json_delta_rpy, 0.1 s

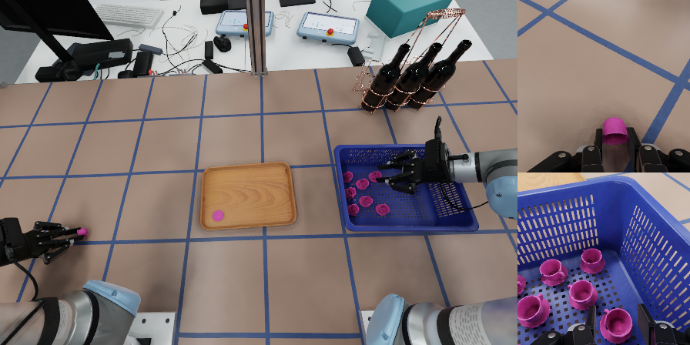R 497 -383 44, 25 70 -67, 94 -34 0, 43. L 338 593 19, 37 -49 -79, -80 -60 0, 27. Camera 225 -13 697, 41 3 -91, -2 -100 -5

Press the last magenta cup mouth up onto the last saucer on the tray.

{"right": {"position": {"x": -0.5, "y": 2.5, "z": 3.6}, "grip": 0.50}, "left": {"position": {"x": 0.3, "y": -0.7, "z": 2.1}, "rotation": {"roll": 3.2, "pitch": 2.3, "yaw": 0.1}, "grip": 0.22}}
